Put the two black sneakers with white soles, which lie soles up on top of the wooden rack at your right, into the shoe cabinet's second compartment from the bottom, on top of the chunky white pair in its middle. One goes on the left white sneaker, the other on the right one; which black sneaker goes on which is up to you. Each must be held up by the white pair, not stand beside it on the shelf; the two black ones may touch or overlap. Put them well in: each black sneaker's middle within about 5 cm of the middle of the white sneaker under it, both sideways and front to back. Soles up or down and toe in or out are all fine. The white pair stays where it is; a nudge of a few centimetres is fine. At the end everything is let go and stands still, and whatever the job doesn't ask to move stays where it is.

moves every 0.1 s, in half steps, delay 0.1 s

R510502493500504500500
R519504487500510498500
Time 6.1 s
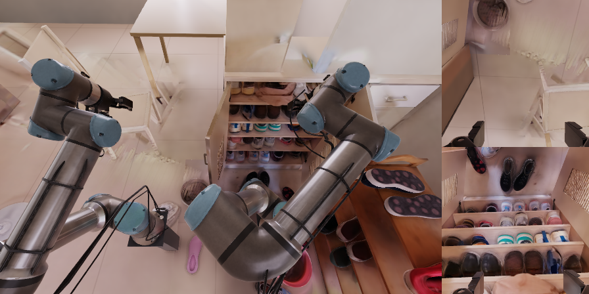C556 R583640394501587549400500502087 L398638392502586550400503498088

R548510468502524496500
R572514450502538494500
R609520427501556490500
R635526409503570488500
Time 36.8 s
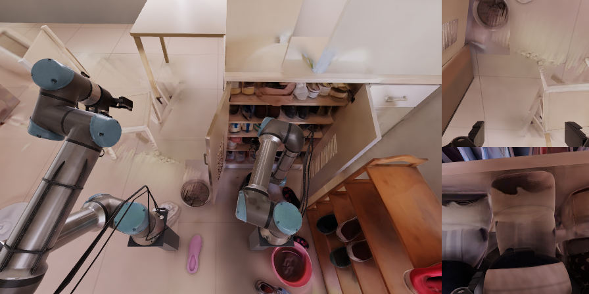C556 R574781466511527596401500512087 L398638392502586550400503498088

R497500486
R496500472
R491496434
R488494401
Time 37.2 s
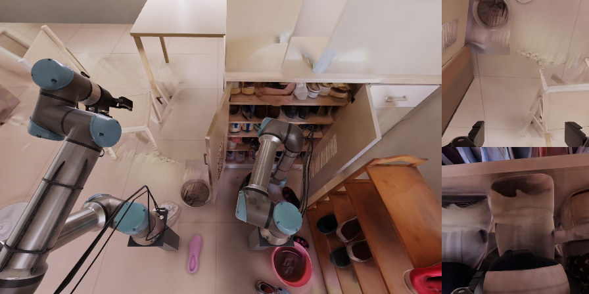C556 R574781465511527596401500512087 L398638392502586550400503498088

R487484363496500500500
R485474337492500501500
R487462329486502501500
R489452330482504501500
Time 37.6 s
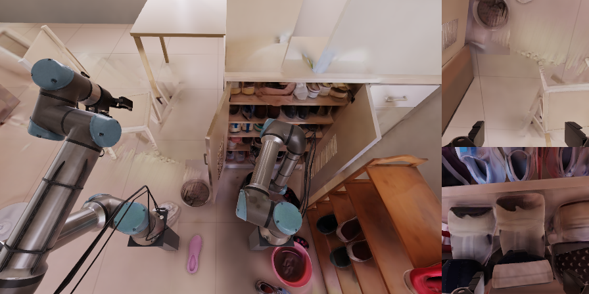C556 R572780448511529595401500512087 L398638392502586550400503498088

R491454362482504501500
R494458392484504501500
R497466432490502501500
R499476460494502500500
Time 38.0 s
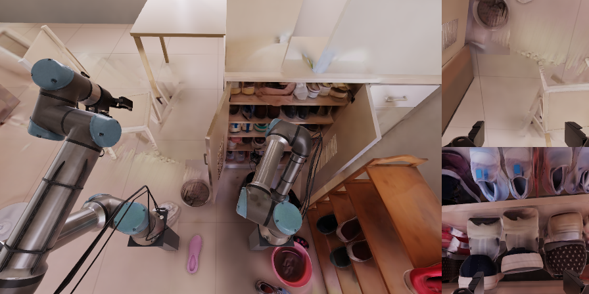C556 R571775432513536592401500514087 L398638392502586550400503498088

R500484480
R501488490
R500492496
R502492500
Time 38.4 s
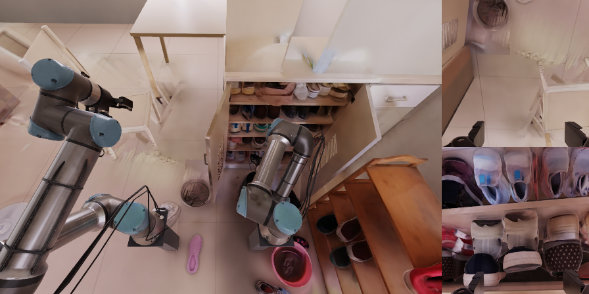C556 R571774429513538592401500514087 L398638392502586550400503498088

R500494500
R502496502
hold
hold
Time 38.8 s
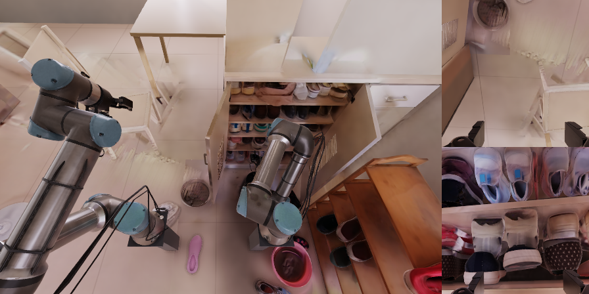C556 R571773429513537592401500514087 L398638392502586550400503498088

hold
hold
hold
hold
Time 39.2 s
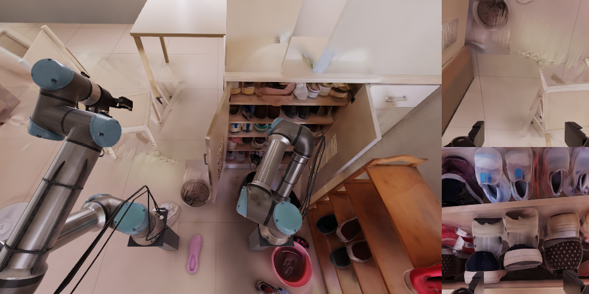C556 R571773429513537592401500514087 L398638392502586550400503498088

hold
hold
hold
hold
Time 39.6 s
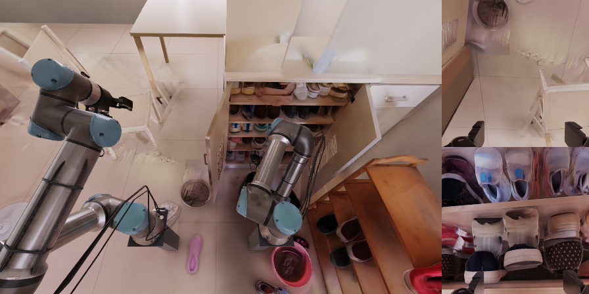C556 R571773429513537592401500514087 L398638392502586550400503498088

hold
hold
hold
hold
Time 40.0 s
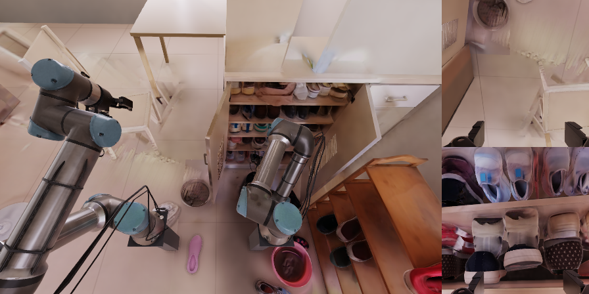C556 R571773429513537592401500514087 L398638392502586550400503498088

done
